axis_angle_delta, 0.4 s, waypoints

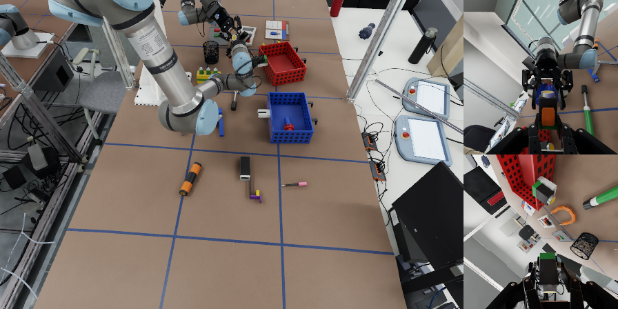R 373 109 239, -12 96 -26, -69 -26 -68, 55. L 377 138 226, 60 -73 -33, -69 -26 -68, 35. Camera 416 -1124 1014, -3 58 -82, 100 6 1

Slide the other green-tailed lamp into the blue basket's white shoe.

right position: 0.0 0.0 0.0; rotation: -0.06 0.07 -1.00 0.4; gripper: 1.6
left position: 0.0 0.0 0.0; rotation: -0.52 0.14 -0.84 0.1; gripper: 0.0
